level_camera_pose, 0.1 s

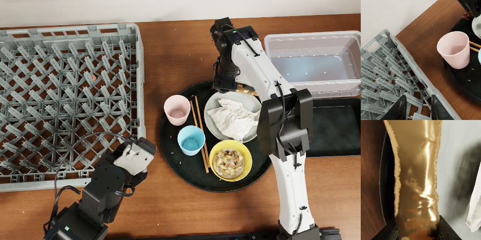R 130 842 445, -1 100 2, -14 2 -99, 31. L -113 676 211, 22 41 89, 79 45 -41, 23. Camera 885, 0 93 37, 100 0 0
R533711361499600502486502401031 L472669303522541589579545459023

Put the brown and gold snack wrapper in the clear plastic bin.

R531696359491597522484520403027 L472669303522541589579545459022
